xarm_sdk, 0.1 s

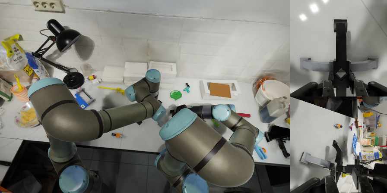R 391 -190 170, 15 88 -44, 7 44 90, 34. L 464 -58 100, 0 0 -100, 63 78 0, 31. Camera -96 -38 1053, 56 2 -83, 6 -100 2
right.set_servo_cartesian([391.2, -190.2, 169.7, 116.2, -0.1, 170.4])
right.set_gripper_position(332)
left.set_servo_cartesian([463.7, -58.4, 100.3, -179.9, 0.1, 140.9])
left.set_gripper_position(296)

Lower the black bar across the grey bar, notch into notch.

right.set_servo_cartesian([391.3, -190.2, 169.8, 116.3, 0.0, 170.4])
right.set_gripper_position(327)
left.set_servo_cartesian([463.7, -58.1, 97.6, -180.0, 0.0, 140.9])
left.set_gripper_position(1)
